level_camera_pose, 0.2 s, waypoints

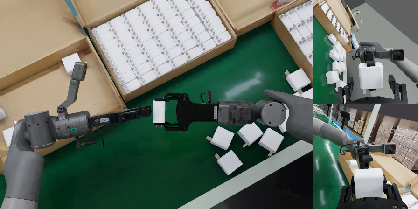R 11 893 259, -100 -4 0, 1 -37 93, 49. L -28 895 260, 98 -7 17, 0 -93 -37, 70. Camera 1097, 0 96 30, 100 0 0
R503723315400496500501463593049 L493724315598493517500407463070

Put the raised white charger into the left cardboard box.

R503723315400496500502463593005 L498723315598492517498407463070
